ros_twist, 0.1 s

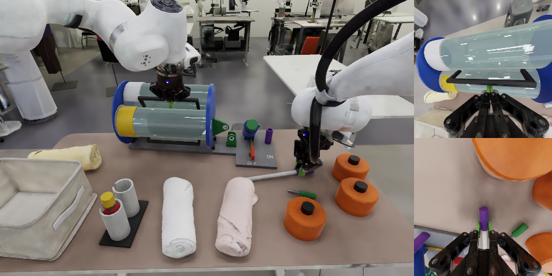R 500 -351 18, -2 12 -99, -99 -16 0, 22. L 616 88 222, 44 12 -89, -4 -99 -16, 0. Camera -94 -39 568, 82 1 -57, 0 -100 -2

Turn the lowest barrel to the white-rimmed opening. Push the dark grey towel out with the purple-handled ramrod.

right_twist: {linear: {x: 0.000, y: 0.000, z: 0.000}, angular: {x: 0.00, y: 0.00, z: 0.00}}
right_gripper: {position: 0.000}
left_twist: {linear: {x: 0.007, y: -0.003, z: 0.006}, angular: {x: 0.02, y: 0.02, z: 0.02}}
left_gripper: {position: 0.000}
